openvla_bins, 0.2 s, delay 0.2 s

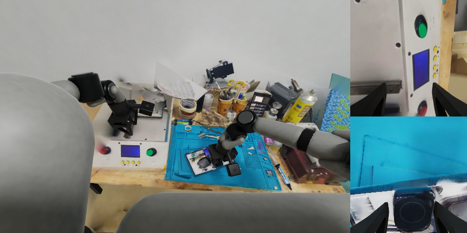R 191 195 692, 0 70 71, -98 16 -15, 47. L -159 42 579, 18 70 69, -10 71 -70, 50. Base. Camera 652, 0 -70 -71

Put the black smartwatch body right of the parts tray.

128 128 128 128 128 128 105 128 128 128 128 128 128 142 128 128 128
